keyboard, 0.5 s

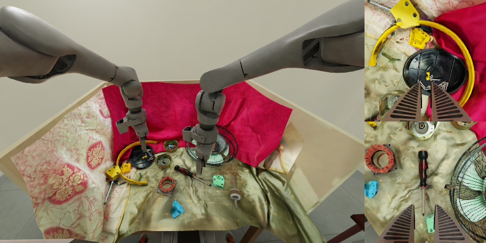R 89 520 404, 0 100 0, 51 0 86, 44. L -215 529 543, 1 100 0, -47 0 88, 20. Base. Camera 614, 0 54 84, 100 0 0

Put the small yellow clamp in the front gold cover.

L> a5 r1 w2 e2
